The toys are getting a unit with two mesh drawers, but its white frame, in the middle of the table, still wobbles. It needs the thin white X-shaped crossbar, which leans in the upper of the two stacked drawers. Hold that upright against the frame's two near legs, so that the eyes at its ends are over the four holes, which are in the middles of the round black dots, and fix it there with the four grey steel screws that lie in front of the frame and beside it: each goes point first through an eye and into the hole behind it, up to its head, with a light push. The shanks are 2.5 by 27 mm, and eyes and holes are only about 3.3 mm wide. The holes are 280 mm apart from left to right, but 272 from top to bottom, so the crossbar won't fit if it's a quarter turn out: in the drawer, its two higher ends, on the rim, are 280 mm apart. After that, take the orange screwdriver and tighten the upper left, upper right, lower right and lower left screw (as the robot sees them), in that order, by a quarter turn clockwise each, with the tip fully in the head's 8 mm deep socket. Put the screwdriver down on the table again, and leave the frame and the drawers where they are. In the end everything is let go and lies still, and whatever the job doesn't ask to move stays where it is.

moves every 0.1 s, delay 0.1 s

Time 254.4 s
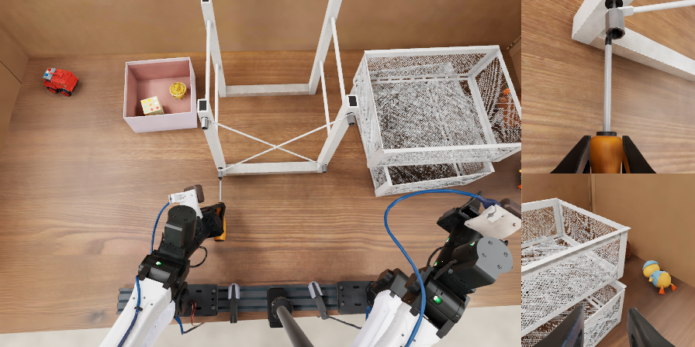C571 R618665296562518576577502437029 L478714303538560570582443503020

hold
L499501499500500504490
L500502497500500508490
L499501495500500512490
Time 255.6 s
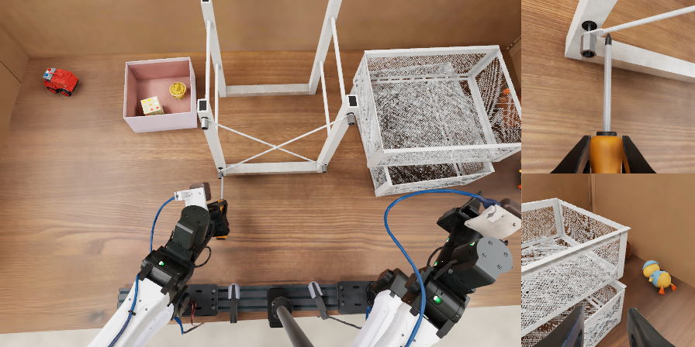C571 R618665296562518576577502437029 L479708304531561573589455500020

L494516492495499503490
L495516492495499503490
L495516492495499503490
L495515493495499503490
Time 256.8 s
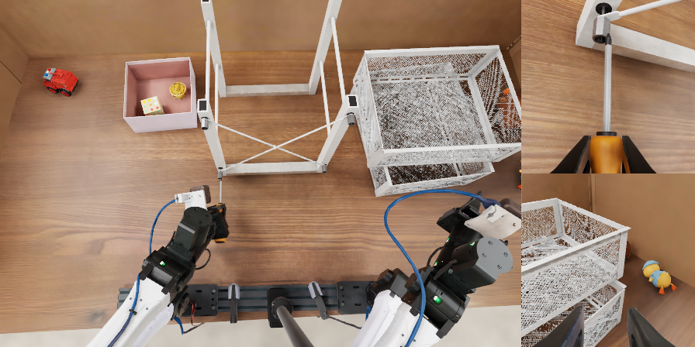C571 R618665296562518576577502437029 L478711302528565571591458503020

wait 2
L500501498
L500501497
L500501497500498502490
L501501497500497504490
L502498500501495504490
L501495503501493505490
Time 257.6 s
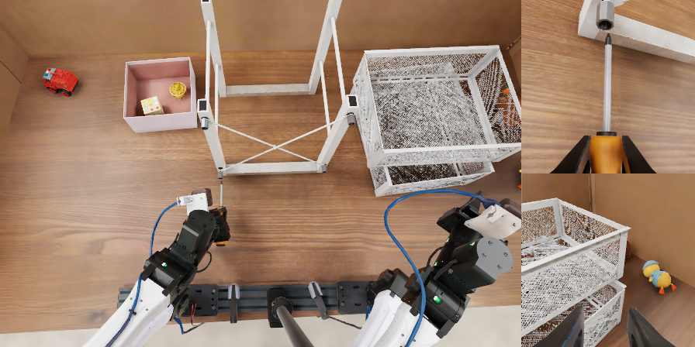C571 R618665296562518576577502437029 L479713300526567570592460504020

L501493506502493504490
L502488509504494502490
L503483511505495500490
L505480512506497498490
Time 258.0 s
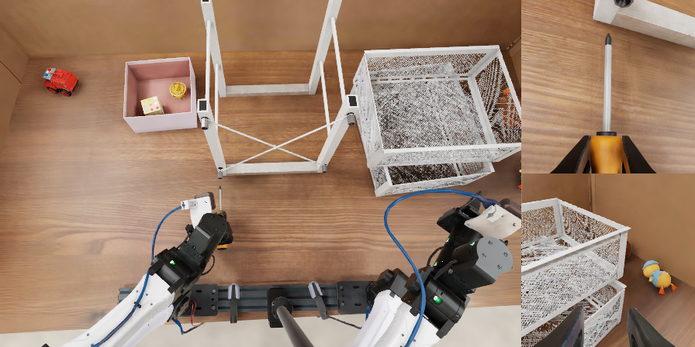C571 R618665296562518576577502437029 L478717298518571568594467510020

L506479512506498498490
L507480511505499497490
L508480511505500497490
L506485508504500498490
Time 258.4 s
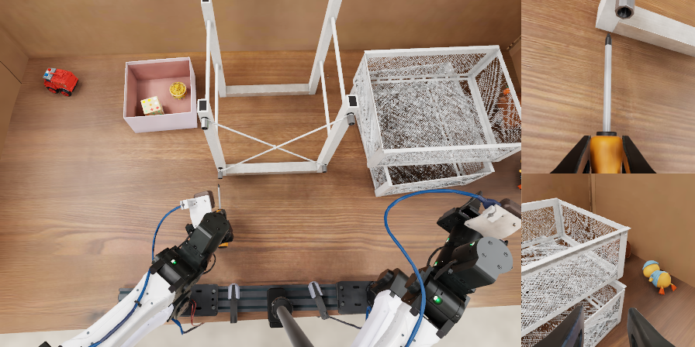C571 R618665296562518576577502437029 L478715299516570570594467512020

L503492504
L502496502
L501498501
L501498501
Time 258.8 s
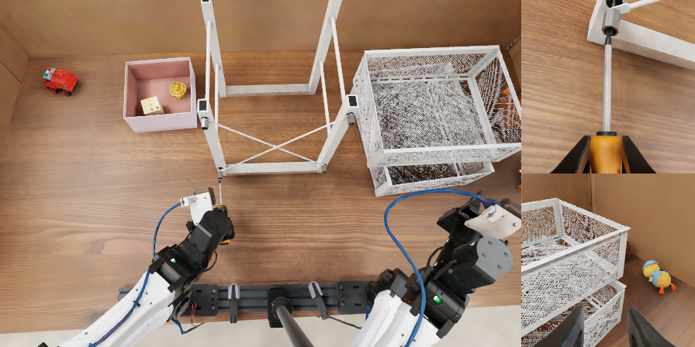C571 R618665296562518576577502437029 L479712301517567572593465511020

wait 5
L501501501
L501502502
L501504501
L500505501
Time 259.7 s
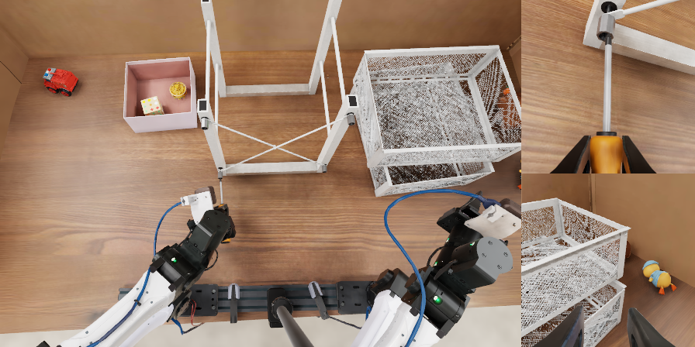C571 R618665296562518576577502437029 L479711302517566573593464510020

L499505500
L499504499
L498504499
L498504499
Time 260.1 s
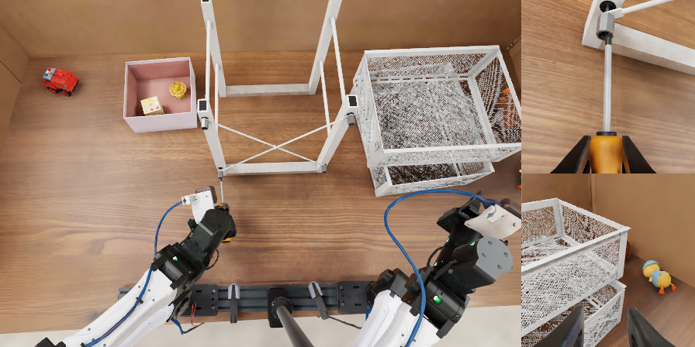C571 R618665296562518576577502437029 L480712302517566573593464511020

L498504499
L499504499
L499504498
L499504498
L499503498
L499504498
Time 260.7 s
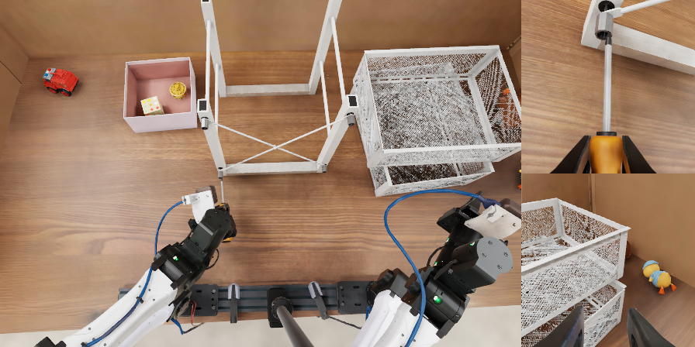C571 R618665296562518576577502437029 L480712302518566573593464510020

L499504498
L498504498
L498503498
L499503498
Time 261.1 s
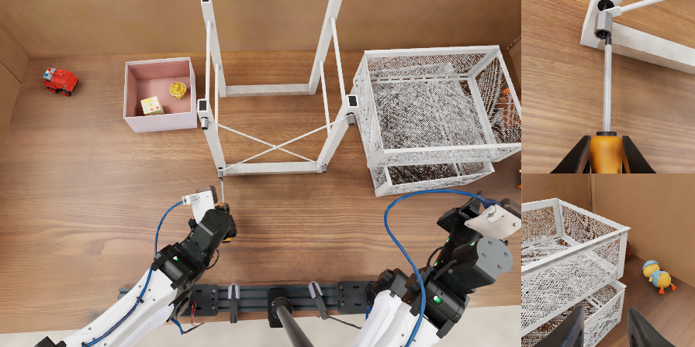C571 R618665296562518576577502437029 L480712302518566573593464510020

L499502499
L499502499
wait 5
L499501500500499501490
L499501501
L499501502
L499501503501498501490
L499499504
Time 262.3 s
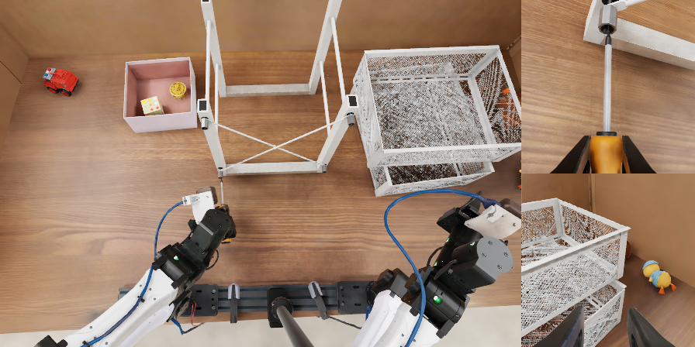C571 R618665296562518576577502437029 L480713302517567572593465510020

L499499504
L499498503
L499498503
L498498503
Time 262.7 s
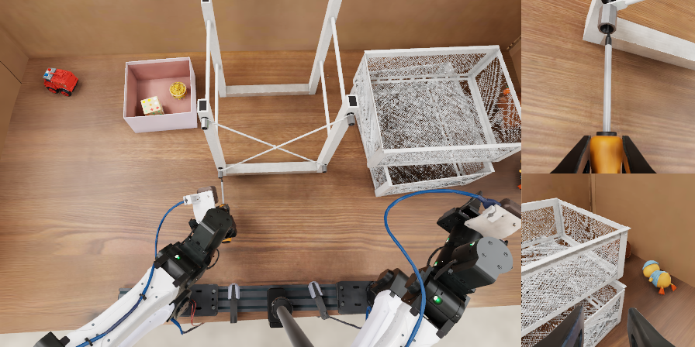C571 R618665296562518576577502437029 L480714302517568572593466510020

L498498503
L499498503
L499498502
L498498502
L498498502
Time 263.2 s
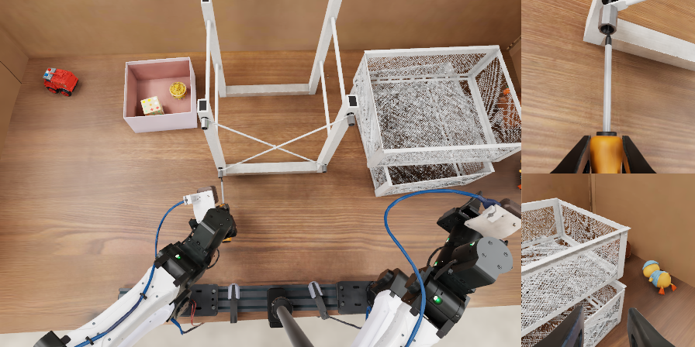C571 R618665296562518576577502437029 L480714303517567572593466511020

L499498502
L499499501
L500498501
hold
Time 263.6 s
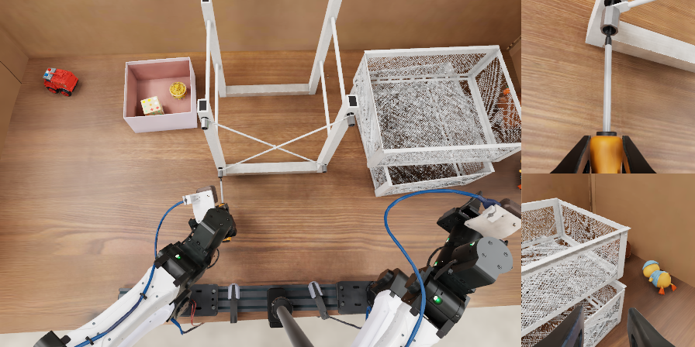C571 R618665296562518576577502437029 L479714303516567572593466511020

hold
hold
hold
hold
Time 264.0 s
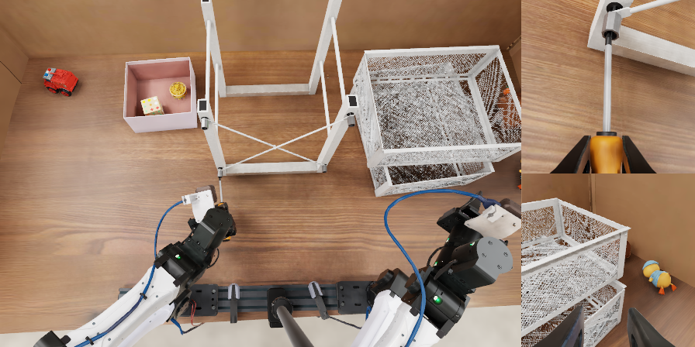C571 R618665296562518576577502437029 L479713303515566573593466512020

hold
L502500500
L502500501
L503499502
L503499503
L504498503500500500490
L504498504
L503498504
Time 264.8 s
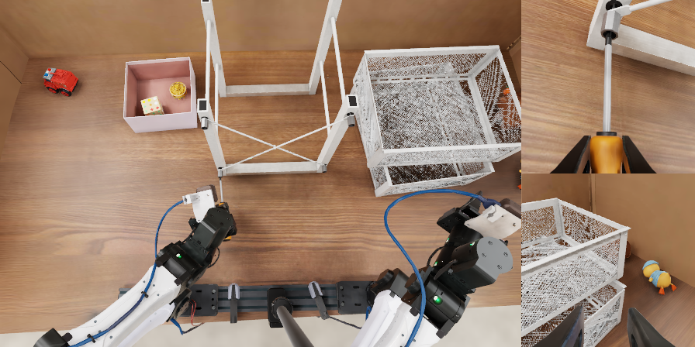C571 R618665296562518576577502437029 L479713304514567573593466512020

L502498504
L502497503
L502497502
L503497502
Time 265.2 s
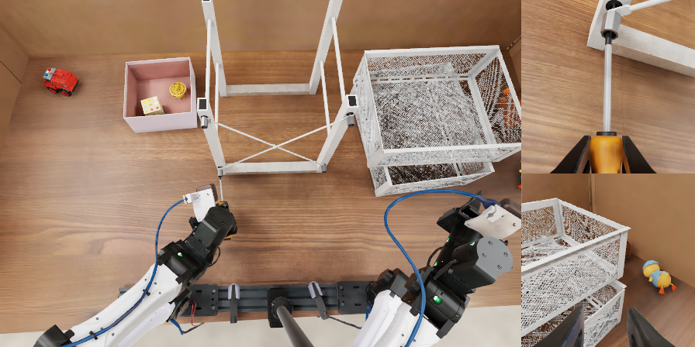C571 R618665296562518576577502437029 L479714304514567573593467513020

L503497502
L503497502
L503497502
L503497502
L503497501
L503496501
L502495501501501499490
L502495502
L502496501
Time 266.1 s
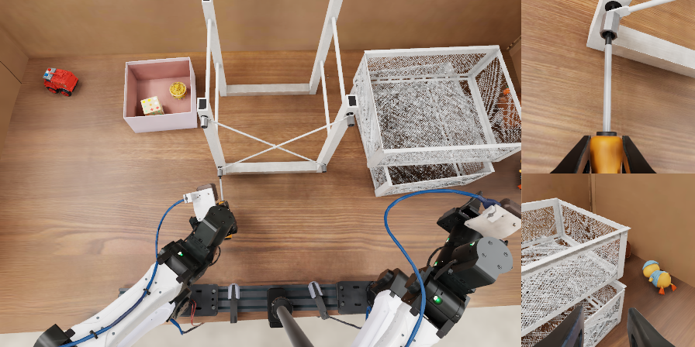C571 R618665296562518576577502437029 L479713304514567573593467513020

L502497500
L502497500
L502498500
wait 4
L501500501
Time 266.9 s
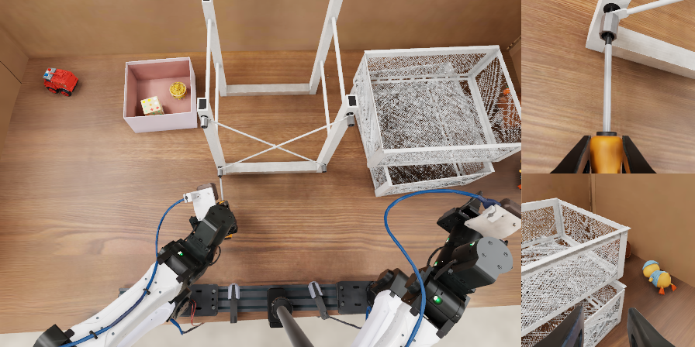C571 R618665296562518576577502437029 L479713305514567573593467513020

L501500501501500500490
L501500502
L501500503
L501500504
L501499504502499500490
L501499504
L501498503
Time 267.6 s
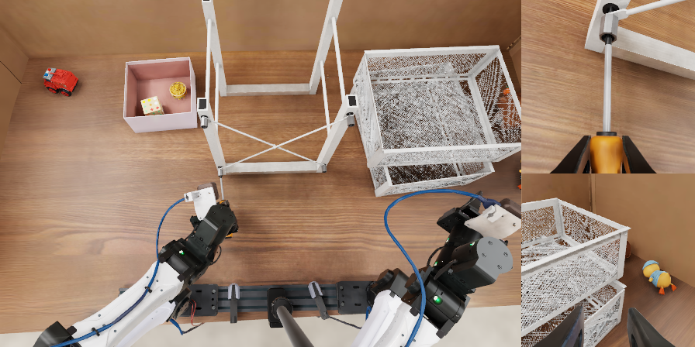C571 R618665296562518576577502437029 L480713305513567573593467513020

L500499502
L500499502
L500499502
hold
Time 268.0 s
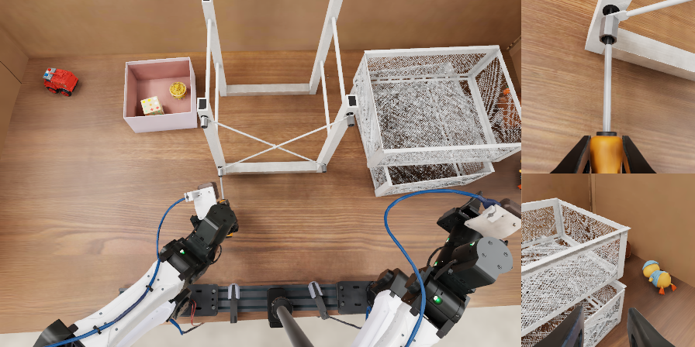C571 R618665296562518576577502437029 L480713306513566574593467513020

hold
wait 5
L499500500500501502490
L499500500500501504490
L498500500500502508490
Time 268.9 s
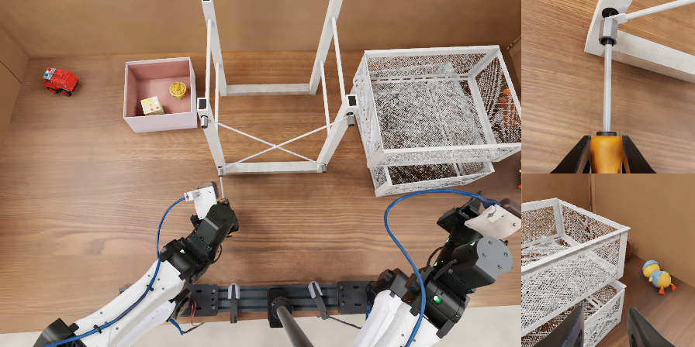C571 R618665296562518576577502437029 L480713306513566574593467513020

L498499500499502511490
L498499500499503513490
L498498500499503513490
L497499500499503514490
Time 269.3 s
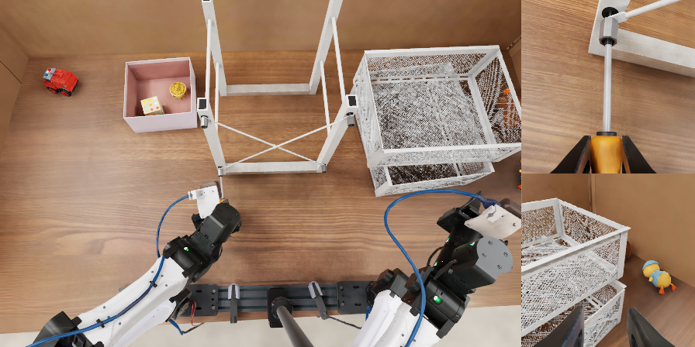C571 R618665296562518576577502437029 L479713306508568573596476512020

L497498500499503514490
L497498500499503514490
L497498500499503514490
L497497500499503514490
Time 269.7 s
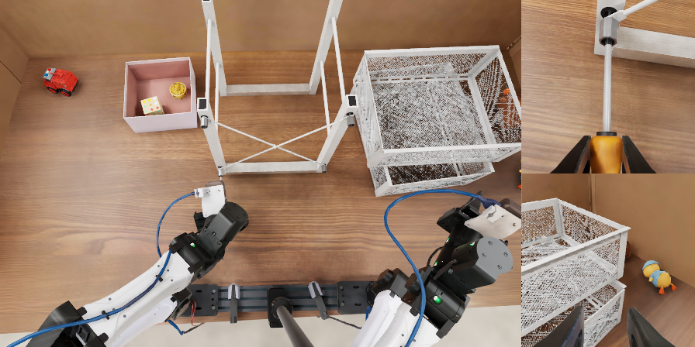C571 R618665296562518576577502437029 L479714306501569572599488510020

L497497500499503515490
L497497500498503515490
L497497500498503515490
L497497500499503514490
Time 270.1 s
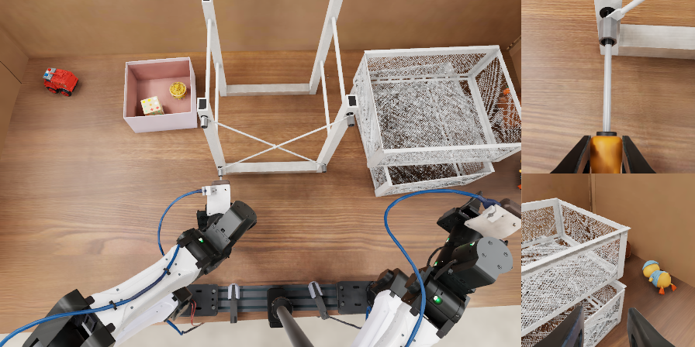C571 R618665296562518576577502437029 L478713306493571570600502508020

L497497500499503514490
L498497500498503514490
L498496500498503515490
L498497500499502513490
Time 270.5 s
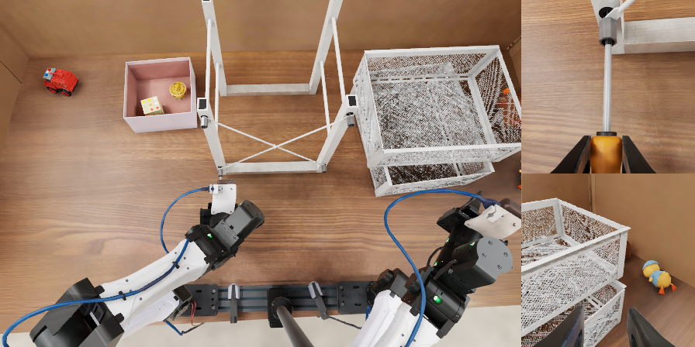C571 R618665296562518576577502437029 L478713306486571569599515505020

L498497500499502510490
L499497500500502507490
L499497500500502505490
L499497500500501504490
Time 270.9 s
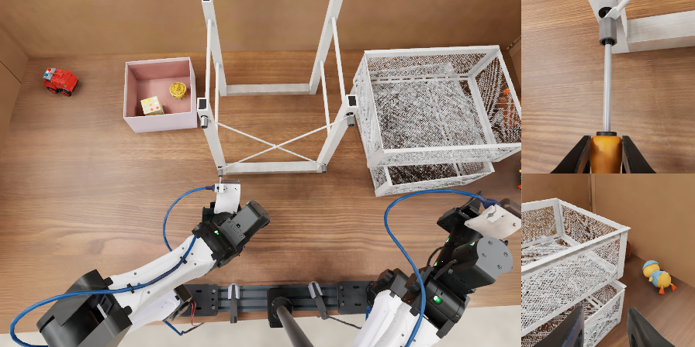C571 R618665296562518576577502437029 L477713306481571568597522504020

L499497500500501504490
L499497501500501503490
L499498500
hold
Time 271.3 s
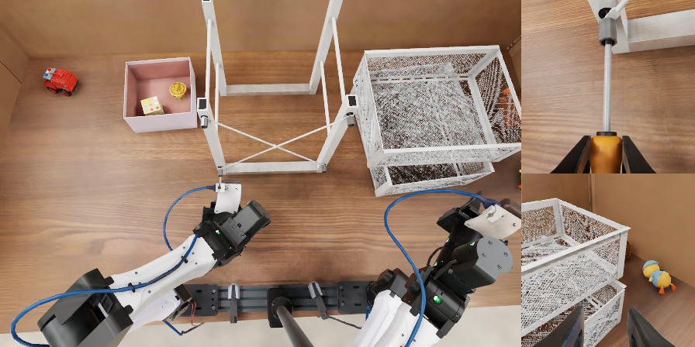C571 R618665296562518576577502437029 L477713306480571568597524503020

hold
hold
hold
L500499501500500502490
L500499501500500504490
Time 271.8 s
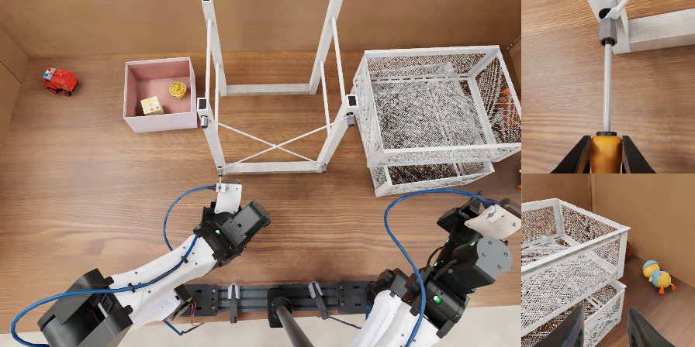C571 R618665296562518576577502437029 L477713306480570568597526502020

L500499501500500507490
L500500501501500509490
L501500501501499510490
L501499501501499510490
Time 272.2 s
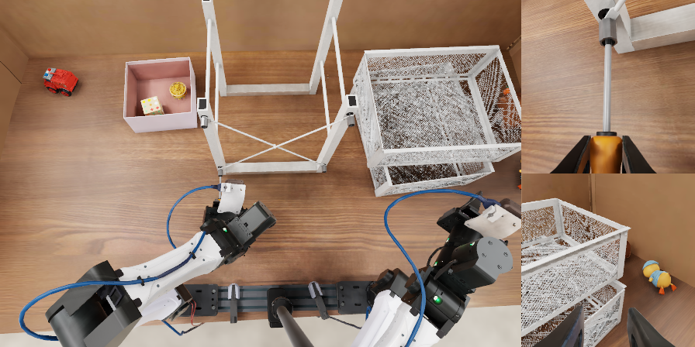C571 R618665296562518576577502437029 L477713306474569568594535501020

L501499501501498509490
L501500501501498509490
L501500501502498509490
L501500501502498508490
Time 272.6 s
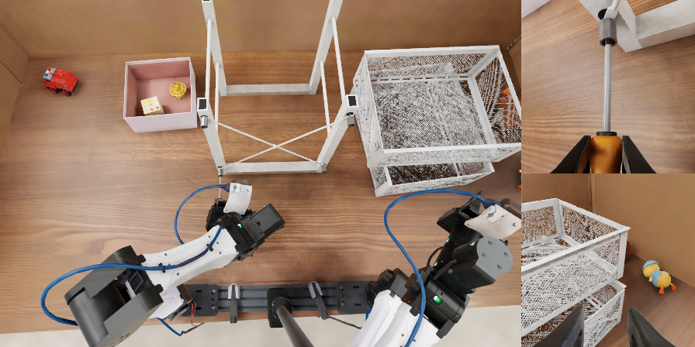C571 R618665296562518576577502437029 L477712306464565567588548500020

L501500501502499508490
L501500501502499509490
L501500501502499509490
L501500501502498509490
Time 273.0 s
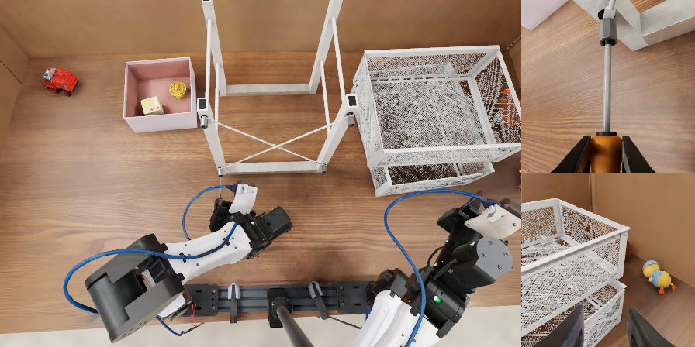C571 R618665296562518576577502437029 L477712306456560567581559499020

L501500501502498509490
L501500501503498509490
L501500501503499509490
L501500501503499508490
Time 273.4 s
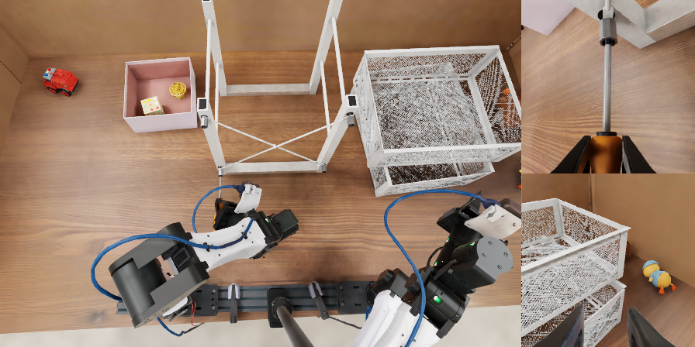C571 R618665296562518576577502437029 L477712306449554567572569499020

L501500502503499507490
L501500502503499505490
L501501501503499502490
L501500501503499501490
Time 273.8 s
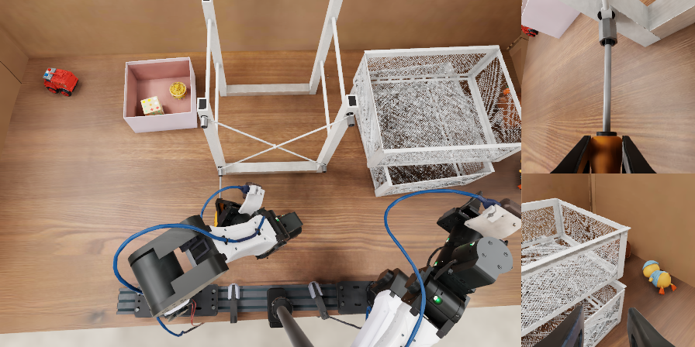C571 R618665296562518576577502437029 L477712306444550566566575499020

hold
hold
hold
hold
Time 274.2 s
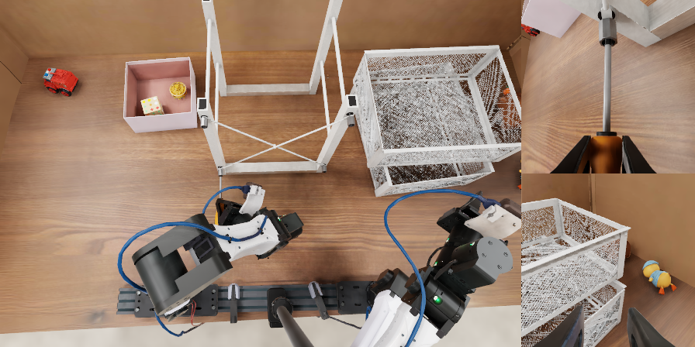C571 R618665296562518576577502437029 L477713306443549566565576500020

hold
hold
hold
hold
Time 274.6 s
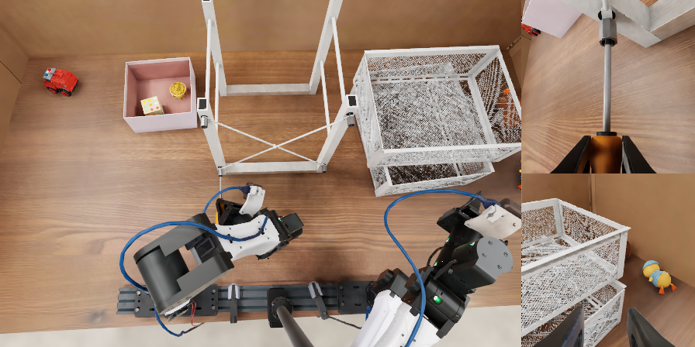C571 R618665296562518576577502437029 L477713306443548567565576501020

L500499501501501502490
L500499501501501503490
L500499501501501506490
L500499501500500509490
L500499501501500510490
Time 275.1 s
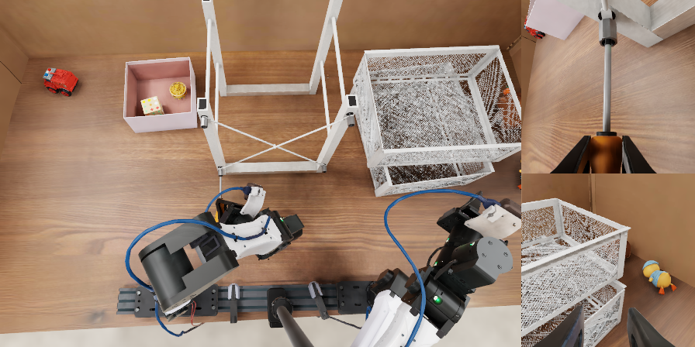C571 R618665296562518576577502437029 L477713306442546567563578501020

L500500501501500509490
L501500501502500508490
L501500501502499508490
L500500501502499509490
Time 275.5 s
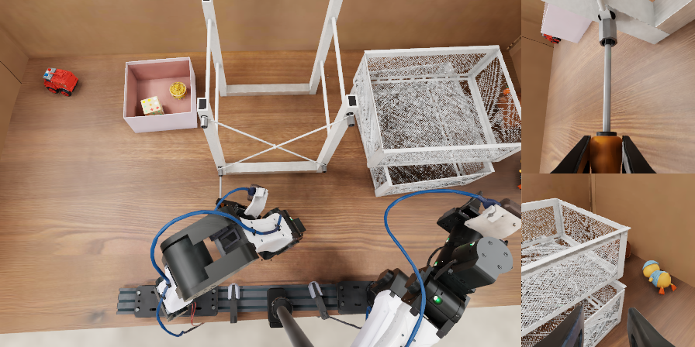C571 R618665296562518576577502437029 L477713306436538567551586500020

L500500501502500508490
L500500501502500508490
L500500501502500509490
L500500501502500509490
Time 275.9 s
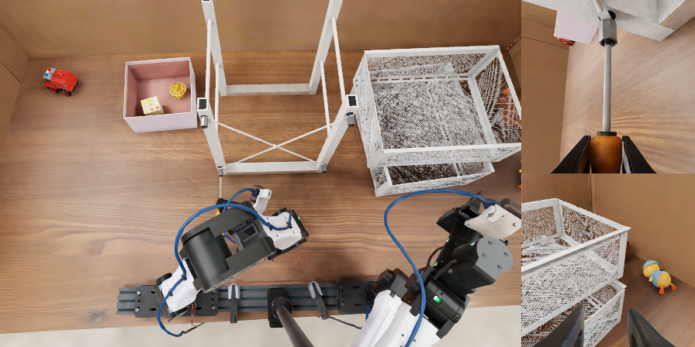C571 R618665296562518576577502437029 L477713306432531566541591500020

L500500501502500509490
L500500501502500509490
L499500501502501509490
L499500501502501508490
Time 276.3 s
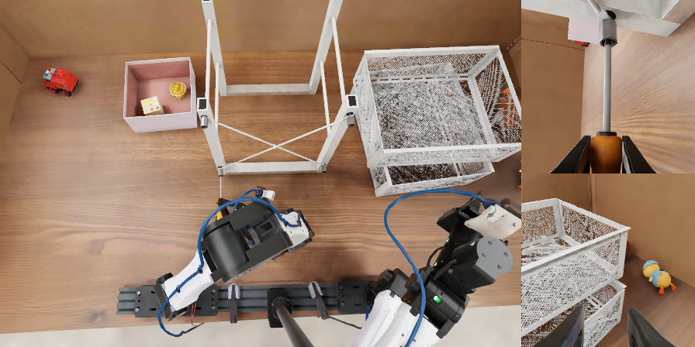C571 R618665296562518576577502437029 L477713306428522566529596499020

L499500501502501509490
L499500501502501510490
L498503501502502511490
L496506500503503510490
